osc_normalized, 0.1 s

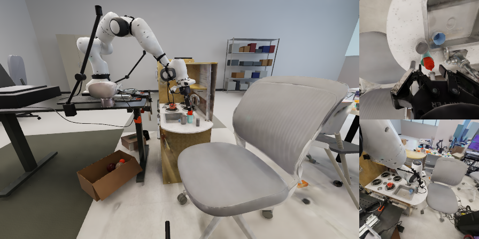R 670 -273 175, 23 -2 -97, 13 99 1, 57. Camera 503 -1257 468, 9 93 -35, 100 -10 0

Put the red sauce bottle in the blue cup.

[-0.003, 0.002, 0.004, -0.004, -0.001, 0.001, -0.30]
